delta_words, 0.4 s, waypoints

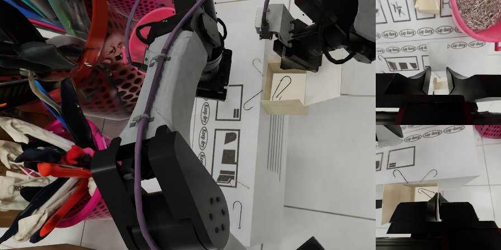R -147 725 307, -86 51 7, 15 12 98, 2. L -262 637 251, -46 88 6, 16 2 99, 42. Camera 697, -45 86 24, 89 46 0

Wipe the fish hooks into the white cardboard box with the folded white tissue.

R right 16 near 4 tipaway 0 close 2 L right 26 down 14 away 50 tipnear 1 cw 3 close 42
